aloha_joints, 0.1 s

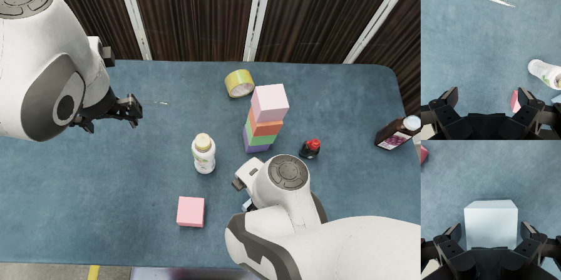R joints 15 1 0 -163 0 163 -72, 342 -159 63, -2 -1 -100, 67 -74 -1, 85. L joints -23 -14 15 -132 4 119 -64, 468 192 306, 0 0 -100, 16 -99 0, 85. Camera 206 -26 869, 38 1 -92, 2 -100 0
[-0.399, -0.240, 0.253, -2.308, 0.068, 2.074, -1.124, 1.00, 0.259, 0.012, -0.005, -2.851, -0.005, 2.844, -1.258, 1.00]

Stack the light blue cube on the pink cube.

[-0.399, -0.239, 0.253, -2.307, 0.068, 2.074, -1.124, 1.00, 0.258, 0.083, -0.002, -2.836, 0.009, 2.917, -1.268, 0.53]
